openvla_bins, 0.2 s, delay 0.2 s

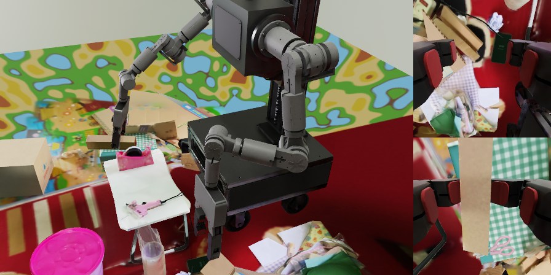R -513 37 2210, -21 80 57, 7 -57 82, 6. L -1 410 1470, -6 83 55, -35 -53 77, 106. Base. Camera 1435, 0 -83 -56

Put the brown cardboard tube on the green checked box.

129 130 129 128 128 128 1 128 128 128 128 128 128 255 128 128 128
